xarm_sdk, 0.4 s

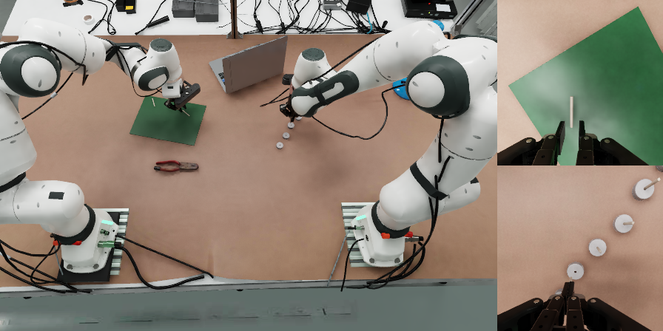R 434 -244 71, -2 2 -100, -1 -100 -2, 3. L 523 232 32, -2 -1 -100, -72 69 0, 22. Camera -222 -25 1076, 40 -3 -91, -3 -100 2
right.set_servo_cartesian([433.9, -243.8, 70.8, -179.0, 0.9, -0.4])
right.set_gripper_position(30)
left.set_servo_cartesian([523.0, 232.3, 31.6, 179.7, -1.0, -133.7])
left.set_gripper_position(208)

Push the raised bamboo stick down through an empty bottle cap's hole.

right.set_servo_cartesian([435.0, -248.6, 61.1, -180.1, 0.5, -0.7])
right.set_gripper_position(0)
left.set_servo_cartesian([525.7, 233.5, 27.1, 179.9, -0.3, -133.4])
left.set_gripper_position(199)
